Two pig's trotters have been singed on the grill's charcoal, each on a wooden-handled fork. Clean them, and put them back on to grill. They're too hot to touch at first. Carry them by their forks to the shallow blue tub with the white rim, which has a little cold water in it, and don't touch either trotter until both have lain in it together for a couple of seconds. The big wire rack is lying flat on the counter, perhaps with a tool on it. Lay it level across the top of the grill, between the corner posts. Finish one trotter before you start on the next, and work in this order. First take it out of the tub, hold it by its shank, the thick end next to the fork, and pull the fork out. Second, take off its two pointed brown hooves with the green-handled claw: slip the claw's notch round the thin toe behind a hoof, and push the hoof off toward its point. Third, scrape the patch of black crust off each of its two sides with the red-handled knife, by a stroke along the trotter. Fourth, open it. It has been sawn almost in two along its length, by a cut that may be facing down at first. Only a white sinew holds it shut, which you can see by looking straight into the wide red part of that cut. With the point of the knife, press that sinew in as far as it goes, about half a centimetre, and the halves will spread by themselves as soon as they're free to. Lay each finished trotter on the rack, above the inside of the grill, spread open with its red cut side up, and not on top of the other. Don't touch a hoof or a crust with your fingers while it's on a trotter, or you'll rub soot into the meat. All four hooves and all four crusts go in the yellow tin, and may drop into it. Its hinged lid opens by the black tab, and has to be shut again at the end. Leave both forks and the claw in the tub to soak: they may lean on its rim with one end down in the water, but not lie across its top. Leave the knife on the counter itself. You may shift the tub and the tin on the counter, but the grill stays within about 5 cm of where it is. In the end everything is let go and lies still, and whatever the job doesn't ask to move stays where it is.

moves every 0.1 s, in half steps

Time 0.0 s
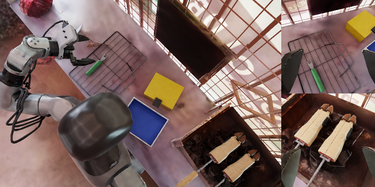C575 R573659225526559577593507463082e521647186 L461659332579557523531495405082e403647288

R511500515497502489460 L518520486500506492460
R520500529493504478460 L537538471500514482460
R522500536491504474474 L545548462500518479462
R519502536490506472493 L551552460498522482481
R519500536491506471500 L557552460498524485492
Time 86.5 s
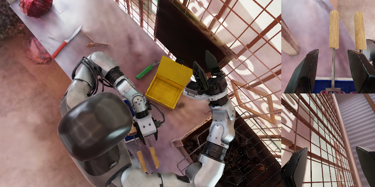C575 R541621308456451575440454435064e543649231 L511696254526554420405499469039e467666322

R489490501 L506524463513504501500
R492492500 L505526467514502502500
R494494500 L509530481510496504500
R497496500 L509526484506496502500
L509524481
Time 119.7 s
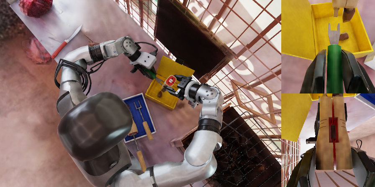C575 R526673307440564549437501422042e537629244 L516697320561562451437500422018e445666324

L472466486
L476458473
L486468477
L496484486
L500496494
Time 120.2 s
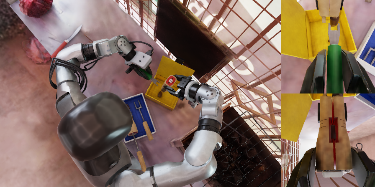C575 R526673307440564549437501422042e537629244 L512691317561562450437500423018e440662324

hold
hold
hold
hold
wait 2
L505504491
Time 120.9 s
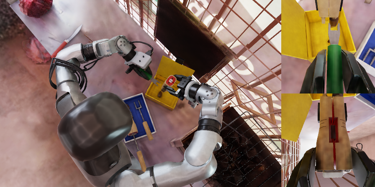C575 R526673307440564549437501422042e537629244 L512690317561562450437500423018e440662324

L510506485499498499490
L517508478
L521508476
L524506476
L526504477
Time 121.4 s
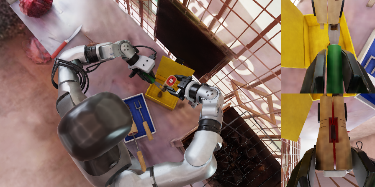C575 R526673307441564549437501422042e537629244 L516692313562561450438499421018e442664324

L519500482
L509500492
L503510497
L503518497
L501524499
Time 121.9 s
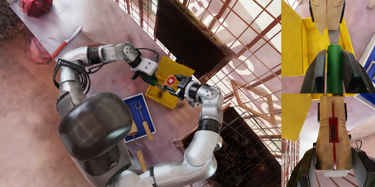C575 R526673307440564549437501422042e537629244 L517693311562560450438499422018e443665324

L500530500
L500530500
L499534501
L485518514
L474506523
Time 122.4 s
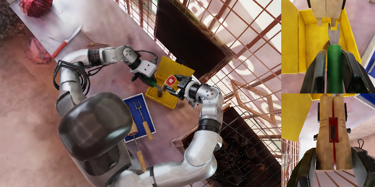C575 R526673307440564549437501422042e537629244 L516698312562561450438499422018e442667323

L468496527
L480492520
L488470511
L493450505
L496458502
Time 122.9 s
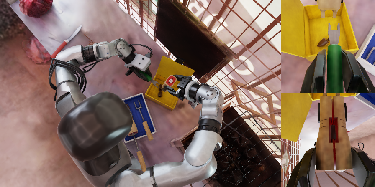C575 R526673307440564549437501422042e537629244 L511693317562562451438500421018e439663323

L501478496
L501494496
L501496499
L501496499
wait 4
L484506521499484499490
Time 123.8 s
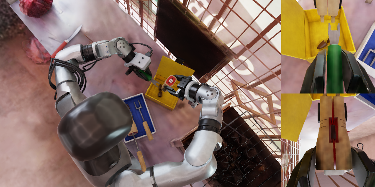C575 R526673307440564549437501422042e537629244 L511692316562561451439499421018e438662323

L466516542499466499490
L456522555500456497490
L463514553501456493490
L470514548501456490490
L473516546499454489490
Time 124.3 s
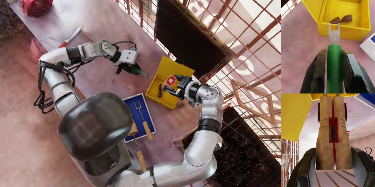C575 R526673307440564549437501422042e537629244 L501699326573562469464497407018e427659319

L478516540502454489490
L478516537504454490490
L479518530504454493490
L479520527502454494490e473526468
L484526521503464497490e481532473
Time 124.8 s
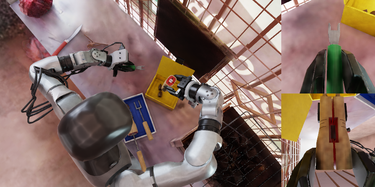C575 R526673307440564549437501422042e537629244 L495704333582557500501498400018e419662312

L487532515503474500490
L488532511504486504490
L490534502502492504490
L492530500
L493528499
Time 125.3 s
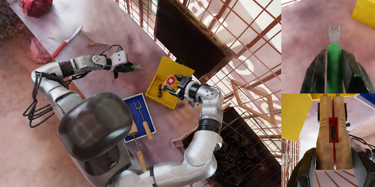C575 R526673307440564549437501422042e537629244 L494709335582557508511499401018e418667310

L494528498
L494528498
L494528498
L493522496
L494516495
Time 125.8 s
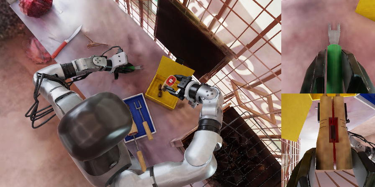C575 R526673307440564549437501422042e537629244 L494712336582557509511500401018e419669309

L494510495
L494508495
L496508496
L496508496
L496508496
L494508495
L494508495
L494508495
L494508495
L494508495
L494508495
L497506495
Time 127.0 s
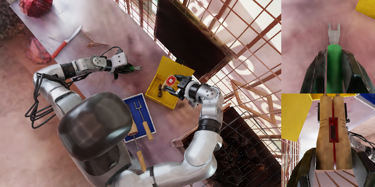C575 R526673307440564549437501422042e537629244 L494713336581557509511500401018e419669309

L498504496
L500504497
hold
hold
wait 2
L500500500500500500514
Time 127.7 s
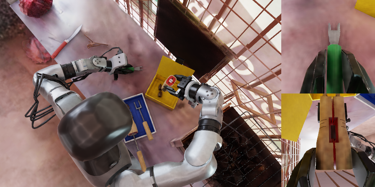C575 R526673307440564549437501422042e537629244 L494714335581558509511500401018e419669309

L500500500500500500513
L500500500500500500510
hold
hold
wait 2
L493472499
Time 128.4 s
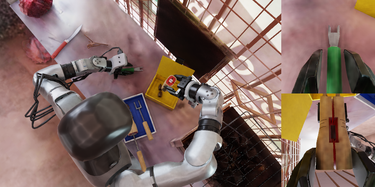C575 R526673307440564549437501422042e537629244 L493713335581558509511500401029e418668309

L487444499
L465440509500492500511
L448452523501484496511
L453468525501482496507
L456472531504482493500
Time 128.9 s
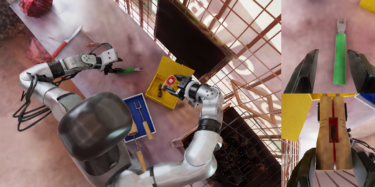C575 R526673307440564549437501422042e537629244 L483706338579560515519501402040e412660305

L448482531501480493500
L430490534500476497500
L424492540501476499500
L424492540501476499500
L423494539501474499500
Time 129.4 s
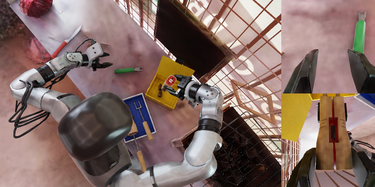C575 R526673307440564549437501422042e537629244 L468705344576558528535499406040e407659297

L421496537501474499500
L420496536500474500500
L420496536500474500500
L417498536500474500500
L417498536500474500500
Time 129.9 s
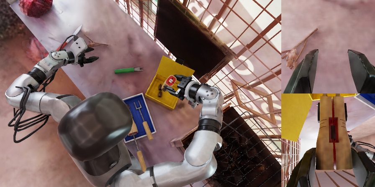C575 R526673307440564549437501422042e537629244 L454705351571558540549500413040e405658292

L416498535500474500500
L414498533499472501500
L411498534497472500500
L411498534497472500500
L411498534499472499500
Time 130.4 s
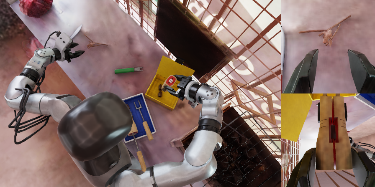C575 R526673307440564549437501422042e537629244 L435705358562559553565500424040e405659291

L413498535500472500500
L417498530500474500500
L439498521500480500500
L449496519500484500500
L456496517500486500500
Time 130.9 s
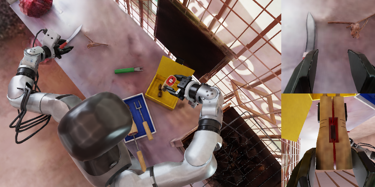C575 R526673307440564549437501422042e537629244 L422705364554558561575499434040e405660292

L453496517500486500500
L460496512500488500500
L468496512500490500500
L472496510500490500500
L475496507500492500500
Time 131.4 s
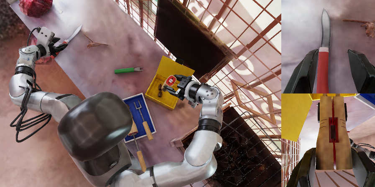C575 R526673307440564549437501422042e537629244 L416705366550558564579499439040e406661294

L475496507500492500500
L476496508500492500500
L478494507500492500500
L483496504
L490496502
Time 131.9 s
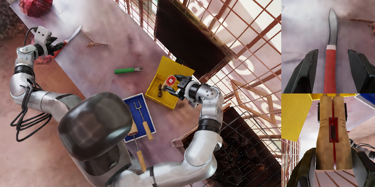C575 R526673307440564549437501422042e537629244 L413705367547558566581499442040e407661295

L493496502
L493496502
L493496502
L493496502
L494496500
L494496500
L494496500
L492496500
L492496500
L492496500
L494496500
L494496500
L494498500
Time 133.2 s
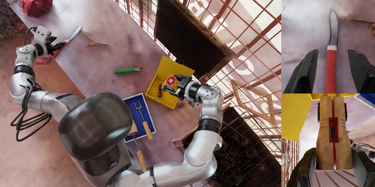C575 R526673307440564549437501422042e537629244 L413705367547558566582499443040e407661295

L492498500
L493498499
L494498500
L494498500
L493498499
L496498499
L497498500
L494498500
L494498500
L494498500
L499516504499504501500
L502528507500506503500
L500532506499506504500
L496532499498504506500
L497530500498502506500
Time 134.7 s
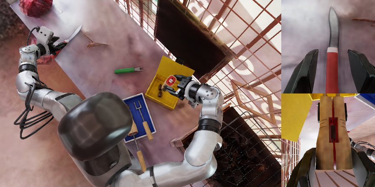C575 R526673307440564549437501422042e537629244 L414709369550557566580499440040e410665299

L499528501
L496520499
L494518498
L499518499
L500520500
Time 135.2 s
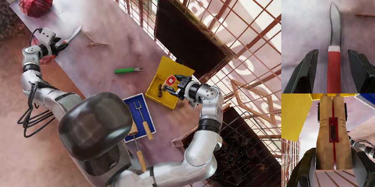C575 R526673307440564549437501422042e537629244 L414712370549557566580499441040e412667301

L500522500
L499518499
L497514495
L497508495
L498506496499502501460
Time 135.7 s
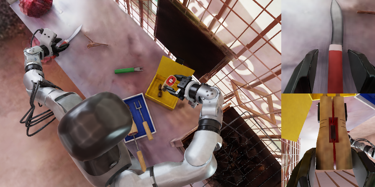C575 R526673307440564549437501422042e537629244 L414714371549558566581500441040e414669302

L498506496497502500460
L498504496499502501474
L498506496497502503483
L498506496497502503483
L498506496497500503483
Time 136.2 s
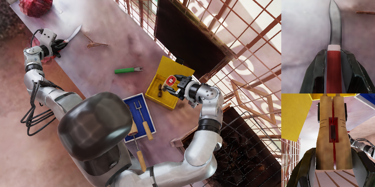C575 R526673307440564549437501422042e537629244 L415714371550557565580499440019e414669303

L500506497
L498506496
L498506496
L498506496
L498506496
L498506496
L498506496
L497506495
L497506495
L497506495
L496506496
L496506496
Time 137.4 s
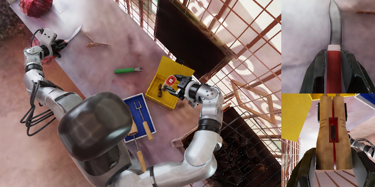C575 R526673307440564549437501422042e537629244 L415714371550557565580499440019e414669303

L496506496
L498506496
L498506496
L498506496
L498506496
L498506496
L498506496
